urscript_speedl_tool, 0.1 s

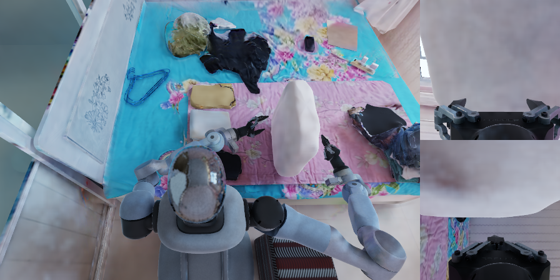R 553 967 565, -25 -3 97, 1 -100 -3, 0. L 289 967 646, 92 2 39, 1 100 -9, 103. Camera 1231, 0 87 49, 100 0 0

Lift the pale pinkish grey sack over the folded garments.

speedl(in_tool([-0.004, 0.002, 0.029, -0.01, 0.00, -0.06]), a=5) # right
rq_move(255) # right
speedl(in_tool([0.000, 0.004, 0.018, 0.00, 0.00, 0.00]), a=5) # left
rq_move(0) # left
